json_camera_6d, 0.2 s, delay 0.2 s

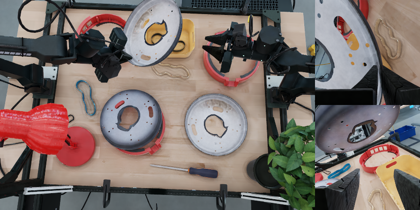R 165 -205 859, -95 -22 20, 30 -80 52, 40. L -98 -161 880, 76 -5 65, -46 67 59, 3. Camera 1012, 1 -22 -98
{"right": {"position": [0.165, -0.205, 0.859], "rotation": [-0.047, -0.561, -0.826, 0.297, -0.798, 0.525], "gripper": 0.040}, "left": {"position": [-0.098, -0.161, 0.880], "rotation": [0.461, 0.745, -0.483, -0.459, 0.665, 0.589], "gripper": 0.003}}

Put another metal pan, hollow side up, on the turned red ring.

{"right": {"position": [0.177, -0.196, 0.917], "rotation": [-0.286, -0.782, -0.554, 0.554, -0.606, 0.571], "gripper": 0.040}, "left": {"position": [-0.193, -0.178, 0.935], "rotation": [0.774, 0.555, -0.304, -0.482, 0.828, 0.286], "gripper": 0.000}}
